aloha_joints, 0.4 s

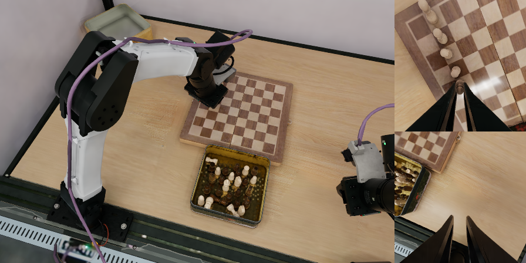R joints 17 47 44 -63 -4 -7, 176 -242 134, 37 17 -91, 42 -91 0, 20. L joints -27 115 81 -39 0 -2, 393 105 48, 29 -13 -95, -42 -91 0, 10. Camera -119 6 725, 51 14 -85, 27 -96 0
[-0.470, 2.002, 1.419, -0.680, -0.001, -0.042, 0.12, 0.296, 0.824, 0.761, -1.093, -0.062, -0.122, 0.23]

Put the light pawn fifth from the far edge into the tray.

[-0.489, 1.920, 1.516, -0.868, 0.019, 0.007, 0.00, 0.296, 0.824, 0.761, -1.093, -0.062, -0.122, 0.23]
